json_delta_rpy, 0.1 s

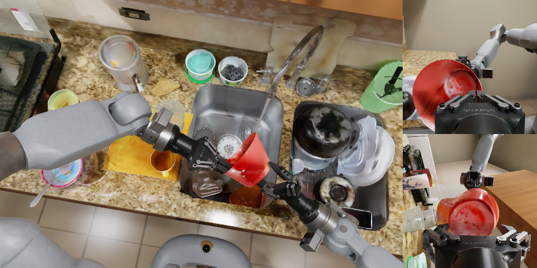R 358 -84 516, 45 85 28, 6 -34 94, 101. L 327 -24 540, -26 -92 -31, -96 23 14, 3. Camera 162 33 1265, 33 5 -94, 16 -99 0

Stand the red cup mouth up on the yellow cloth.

{"right": {"position": {"x": -5.7, "y": -12.8, "z": -4.8}}, "left": {"position": {"x": -0.7, "y": -0.1, "z": 0.0}, "grip": 0.00}}
